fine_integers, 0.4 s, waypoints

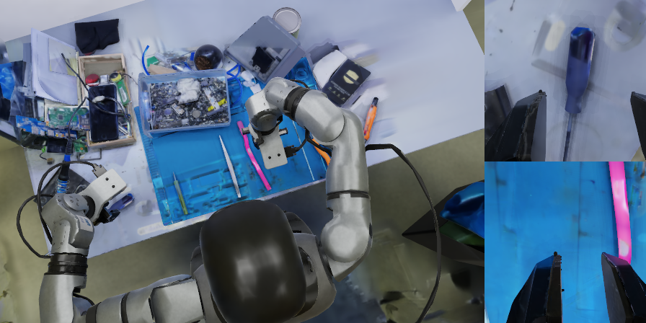R 262 -103 54, -17 -3 -98, 0 100 -3, 22. L 227 265 80, 12 -24 -96, -90 -43 -1, 47. Camera 42 24 1045, 19 -6 -98, -29 -96 0
26247,-10344,5402,-36,-29677,488,2185,22729,26485,8017,25187,-15935,3554,4696

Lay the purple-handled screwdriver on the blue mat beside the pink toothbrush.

25754,-26392,6350,-6271,-30370,-99,4384,22935,26409,6212,24271,-17953,2237,4552
